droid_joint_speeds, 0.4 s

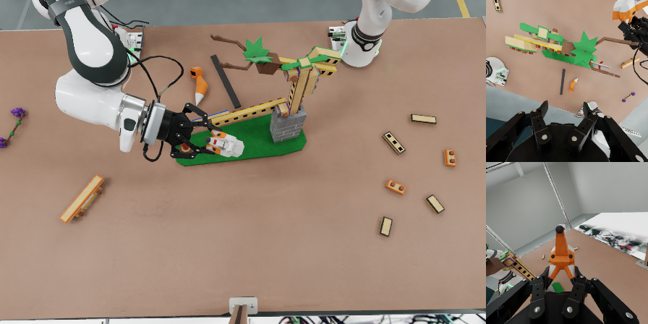R joints 27 9 3 -111 89 136 -87, 566 -47 384, 18 91 -37, 87 -33 -38, 56. L joints -39 -10 -15 -91 -15 89 -83, 248 64 560, -9 -25 -96, 47 -86 18, 79. Camera 867 30 1046, -34 -1 -94, 2 100 -2

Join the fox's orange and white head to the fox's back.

[0.01, 0.07, 0.02, 0.11, -0.01, -0.06, 0.00, 0.83, 0.12, 0.14, 0.22, 0.01, -0.56, -0.06, 0.00, 0.12]
